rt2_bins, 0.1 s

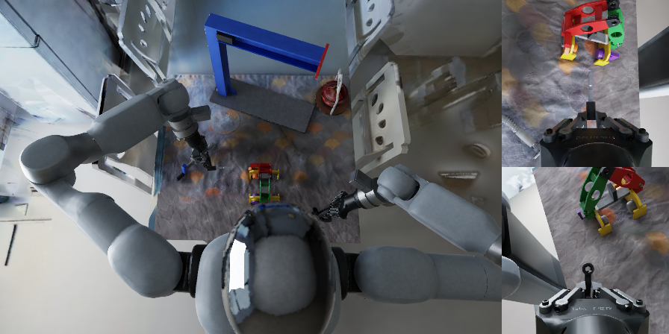R 194 -193 112, -12 54 -83, 88 -33 -34, 10. L 346 183 133, -38 -29 -88, -91 -4 40, 15. Camera -8 28 1217, 31 1 -95, 2 -100 -1

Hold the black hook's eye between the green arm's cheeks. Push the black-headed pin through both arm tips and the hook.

0 130 132 130 133 133 122 255 124 115 131 129 132 126 255
